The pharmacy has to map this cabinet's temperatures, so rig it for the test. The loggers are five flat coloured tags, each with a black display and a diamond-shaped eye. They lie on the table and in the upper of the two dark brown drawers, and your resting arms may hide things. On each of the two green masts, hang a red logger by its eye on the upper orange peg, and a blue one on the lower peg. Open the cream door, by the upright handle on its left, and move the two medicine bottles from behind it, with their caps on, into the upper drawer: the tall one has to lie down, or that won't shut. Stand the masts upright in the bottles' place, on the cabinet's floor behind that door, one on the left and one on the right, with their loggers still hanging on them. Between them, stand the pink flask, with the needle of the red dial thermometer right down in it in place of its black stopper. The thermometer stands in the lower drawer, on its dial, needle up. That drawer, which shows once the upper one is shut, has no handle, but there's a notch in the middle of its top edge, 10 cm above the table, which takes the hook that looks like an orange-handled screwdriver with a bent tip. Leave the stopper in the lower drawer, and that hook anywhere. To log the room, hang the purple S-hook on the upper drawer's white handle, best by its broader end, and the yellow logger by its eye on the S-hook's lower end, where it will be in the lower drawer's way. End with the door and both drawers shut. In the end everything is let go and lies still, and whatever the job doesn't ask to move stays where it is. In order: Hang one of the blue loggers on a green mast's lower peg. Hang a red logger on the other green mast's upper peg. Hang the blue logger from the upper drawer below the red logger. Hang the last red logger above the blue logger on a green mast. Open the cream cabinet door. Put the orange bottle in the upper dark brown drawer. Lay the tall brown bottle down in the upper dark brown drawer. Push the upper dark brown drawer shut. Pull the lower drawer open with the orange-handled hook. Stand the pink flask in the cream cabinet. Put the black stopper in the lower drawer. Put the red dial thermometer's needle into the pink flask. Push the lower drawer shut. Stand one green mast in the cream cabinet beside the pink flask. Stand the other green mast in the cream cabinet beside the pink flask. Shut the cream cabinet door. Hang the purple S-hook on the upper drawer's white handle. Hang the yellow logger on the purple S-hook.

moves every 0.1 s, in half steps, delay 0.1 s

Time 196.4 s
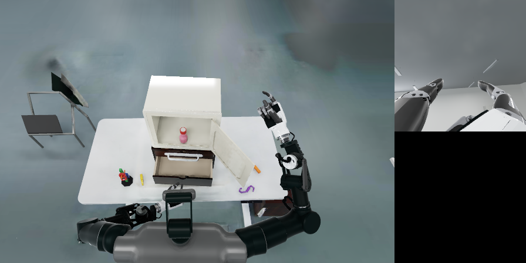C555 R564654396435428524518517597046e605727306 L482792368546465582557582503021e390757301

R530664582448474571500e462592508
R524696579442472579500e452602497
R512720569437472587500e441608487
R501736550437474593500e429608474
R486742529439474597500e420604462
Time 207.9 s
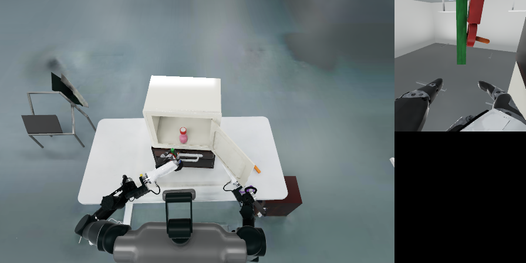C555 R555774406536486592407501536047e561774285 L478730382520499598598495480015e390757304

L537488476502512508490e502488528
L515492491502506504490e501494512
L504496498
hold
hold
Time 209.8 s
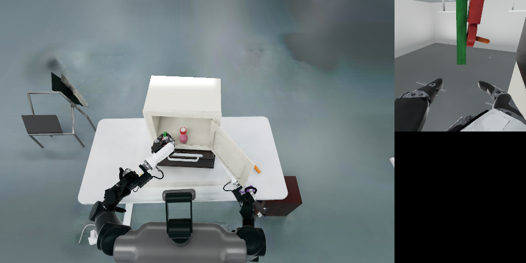C555 R555774406536486592407501536047e561774285 L467715397491499600600501509015e400756319

L500500530500492500490
L502502540500490500490e492470528
L503500550500488498490e492464534
L497500558500486502490
L501498560500486502490
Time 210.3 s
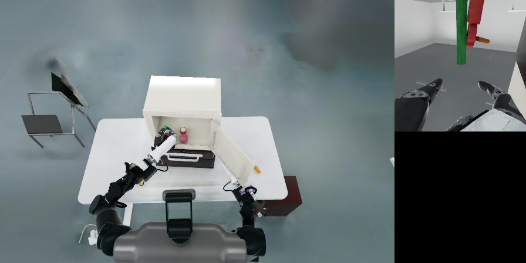C555 R555774406536486592407501536047e561774285 L466715406483499598598500517015e401752325

L505498558500486500490
L505506552500488500490e516478529
L503514546500490500490e509480523
L498524534500492502490
L499532524
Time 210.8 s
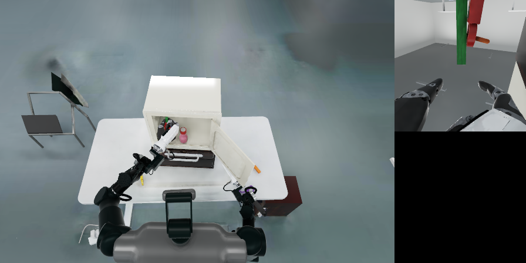C555 R555774406536486592407501536047e561774285 L466717420472499596596500528015e406748331

L503538512
L502542506
L500534502
L500530500
L500520500
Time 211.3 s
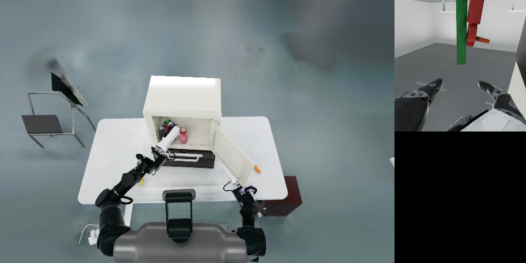C555 R555774406536486592407501536047e561774285 L467725422471499596596500529015e406751330

L500516500
L500508500500500500522
L500504500500500500522
L500502500500500500514
L500504500498500500505
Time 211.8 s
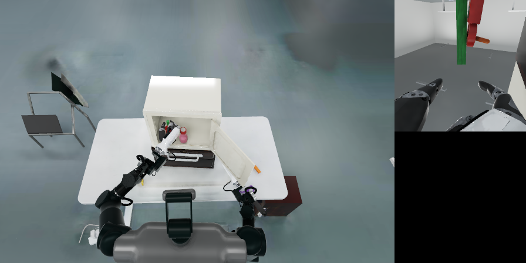C555 R555774406536486592407501536047e561774285 L467726422471499596596500529025e406752329

L500506500
L500506500
L500504500
L502496494
L505486488
L507466480e491480514
L507456474e489472517
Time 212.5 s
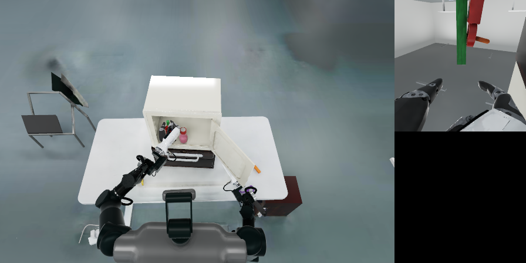C555 R555774406536486592407501536047e561774285 L467724421470500596596500530026e406751329

L507462478
L505474484
L502490492
L500496498
hold
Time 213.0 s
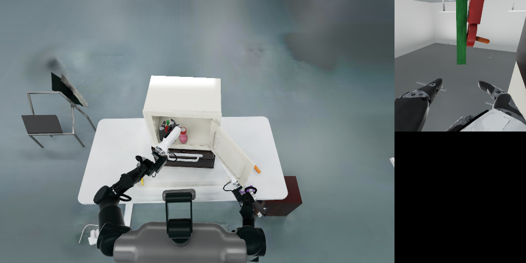C555 R555774406536486592407501536048e561774285 L469717417471499596596500529026e405747332

hold
hold
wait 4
L502502496504502504500e494498498
L513506487511510519500e476488495
L526522473518520539500e453474487
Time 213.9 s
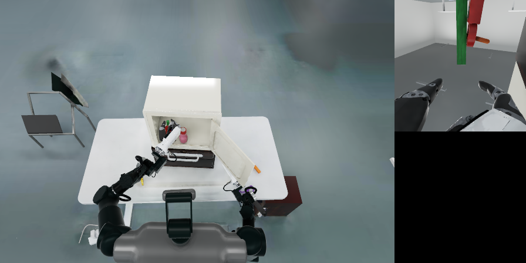C555 R555774406536486592407501536048e561774285 L469717416472496596596503528026e403746331

L530548460519530553500e433460478
L529584444515540563500e420446467
L512626425506548568500e414434457
L485664403492550570500e415426445
L452684385476546565500e423422438
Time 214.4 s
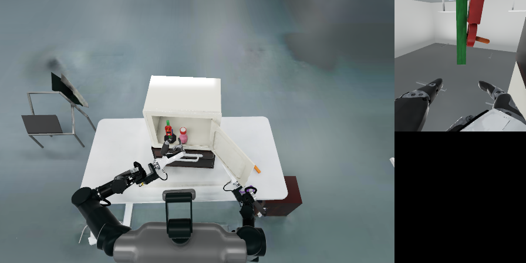C555 R555774406536486592407501536048e561774285 L477738401516482597587549495026e387734324

L425682372463542556500e438420434
L407662365455532546500e450424435
L405624373458522534500e463436440
L422586393465514522500e477450451
L450548435477506513500e488470471
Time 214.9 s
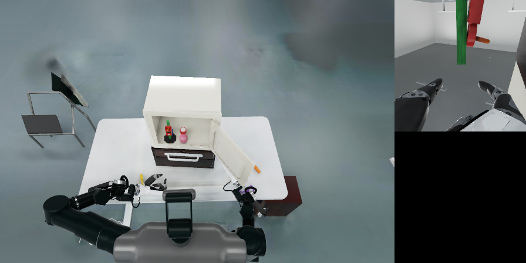C555 R555774406536486592407501536048e561774285 L459778368546525585554569451026e373717310

L479518473490502505500e495488488
L496504494
hold
hold
hold
R504506508500500500489
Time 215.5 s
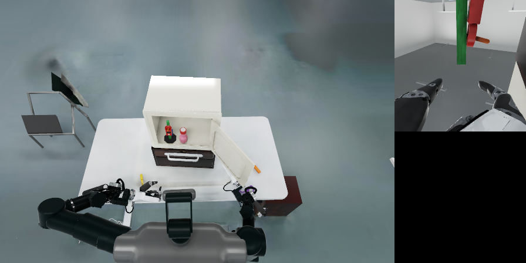C555 R555774406536486592407501536048e561774286 L455782362546533583550567445026e372714306

R505512514500500500489
R507514520500500498495
R507512522e539488522
R509510523e545486523
R519508519
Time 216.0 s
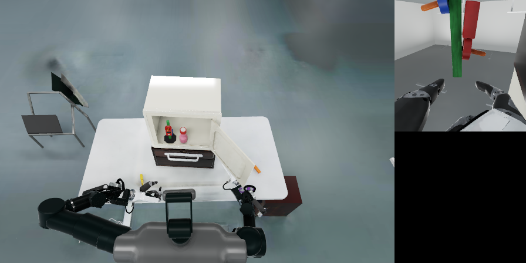C555 R555778410536487592407500536041e564773289 L455783362546533582550567445026e372714306

R509504513
R505504512
R505508514e527488518
R503506514e531486518
R514498509502502498462
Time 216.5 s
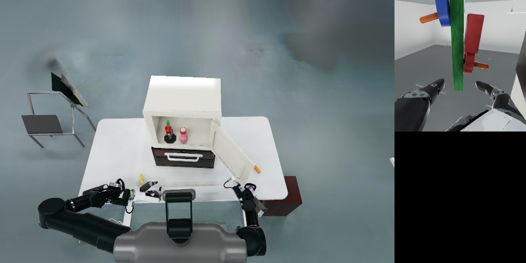C555 R557780413536487592407500536041e569771293 L455783362546533582550567445026e372714306

R506496504502500498462
R500498502500500500493
R500498502500500500492
R500498502500500500492
R500484502
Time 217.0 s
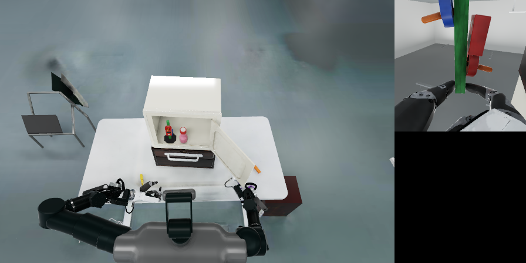C555 R558780413536487592407501537013e571771294 L455783362546533582550567445026e372714306

R500470500
R502460500
R502460500
R502474500e518492497
R500486500e516494501
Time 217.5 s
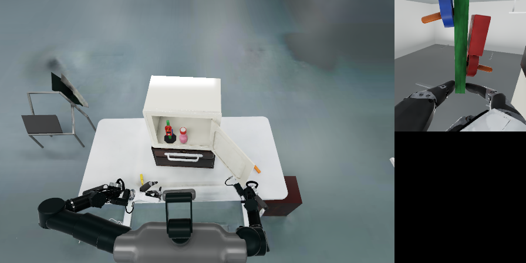C555 R557774414536487592407501537013e572770293 L455783362546533582550567445026e372714306

R504494500
R502492500
R502492500
R502492502
R502494502
R502494500
R502494500
R502494502
R502494502
R502494502
R502494502
R502494500
R502494500
R502494500
R502494500
R502494500
R502494500
hold
